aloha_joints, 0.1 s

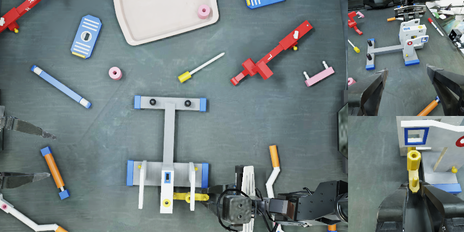R joints 33 15 50 -129 38 159, -145 -75 23, 2 83 -56, 100 -4 -2, 13. L joints -13 -61 74 19 10 -21, -44 221 185, -16 -91 -39, -99 17 0, 58. Camera 3 6 871, 3 -2 -100, 0 -100 2
[-0.235, -1.060, 1.290, 0.339, 0.183, -0.363, 0.98, 0.583, 0.270, 0.867, -2.246, 0.665, 2.770, 0.22]

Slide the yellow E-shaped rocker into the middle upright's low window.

[-0.235, -1.062, 1.290, 0.339, 0.183, -0.363, 1.00, 0.545, 0.301, 0.806, -2.265, 0.634, 2.744, 0.00]
